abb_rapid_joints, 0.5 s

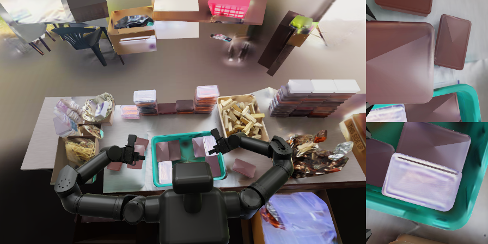R joints 103 -123 -74 -107 -120 41 -44, 384 -223 143, 18 4 -98, 36 -93 3, 107. L joints 74 98 52 -120 127 44 45, 332 337 212, 19 -2 -98, -11 -99 0, 91. Camera -41 34 1436, 46 -2 -89, -5 -100 -1
T_ROB_R: MoveAbsJ [103.2,-123.5,-73.5,-106.5,-119.8,41.2,-43.6], vmax, fine, tool0;
T_ROB_R: g_MoveTo 106.6;
T_ROB_L: MoveAbsJ [74.4,98.2,52.1,-119.8,126.6,44.3,44.8], vmax, fine, tool0;
T_ROB_L: g_MoveTo 90.5;

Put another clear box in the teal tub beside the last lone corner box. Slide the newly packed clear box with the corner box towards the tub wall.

T_ROB_R: MoveAbsJ [99.4,-115.8,-73.4,-112.0,-114.2,47.9,-37.4], vmax, fine, tool0;
T_ROB_R: g_MoveTo 106.1;
T_ROB_L: MoveAbsJ [73.1,99.6,53.1,-125.4,134.1,40.4,53.0], vmax, fine, tool0;
T_ROB_L: g_MoveTo 74.4;
